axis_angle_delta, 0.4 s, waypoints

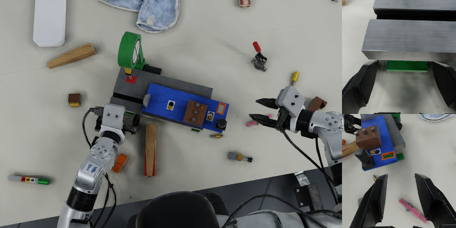R 259 -244 111, 54 69 -48, 73 -66 -14, 35. L 353 79 10, 75 -38 -54, -45 -89 0, 71. Camera 81 8 926, 25 -5 -97, -21 -98 0

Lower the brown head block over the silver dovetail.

right position: 0.0 0.0 0.0; rotation: 0.08 0.80 0.60 0.1; gripper: 3.6
left position: 0.1 -0.5 0.0; rotation: -0.51 0.13 -0.85 0.8; gripper: 1.3
